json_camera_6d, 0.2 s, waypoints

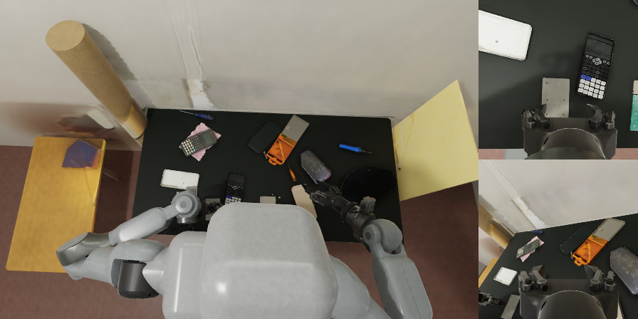R 267 89 1047, -52 -44 73, 84 -12 53, 77. L -111 210 1196, 22 17 96, 97 -13 -20, 77. Camera 1274, 1 -29 -96
{"right": {"position": [0.267, 0.089, 1.047], "rotation": [0.146, -0.887, -0.438, 0.839, -0.124, 0.530], "gripper": 0.077}, "left": {"position": [-0.111, 0.210, 1.196], "rotation": [-0.092, -0.976, 0.196, 0.972, -0.131, -0.197], "gripper": 0.077}}

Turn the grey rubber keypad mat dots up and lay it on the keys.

{"right": {"position": [0.267, 0.089, 1.047], "rotation": [0.146, -0.887, -0.438, 0.839, -0.124, 0.530], "gripper": 0.077}, "left": {"position": [-0.112, 0.214, 1.208], "rotation": [-0.078, -0.976, 0.202, 0.982, -0.110, -0.152], "gripper": 0.079}}
